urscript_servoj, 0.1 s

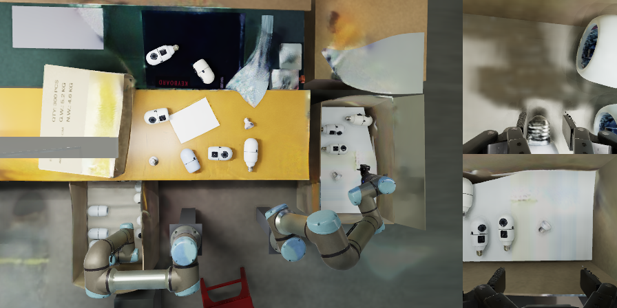R joints 23 -76 123 -137 -90 -156, 307 -627 600, 0 1 -100, -100 1 0, 87. L joints 183 9 92 -192 -90 91, -160 677 22, 0 1 -100, -6 100 1, 44. Camera 520 190 2660, -4 -8 -100, 0 -100 8
servoj([0.4030, -1.3306, 2.1425, -2.3868, -1.5663, -2.7220]) # right
rq_move(1) # right
servoj([3.2000, 0.1649, 1.6104, -3.3520, -1.5767, 1.5796]) # left
rq_move(126) # left

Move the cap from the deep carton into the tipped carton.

rq_move(0) # right
servoj([3.1993, 0.1822, 1.5949, -3.3496, -1.5767, 1.5799]) # left
rq_move(127) # left
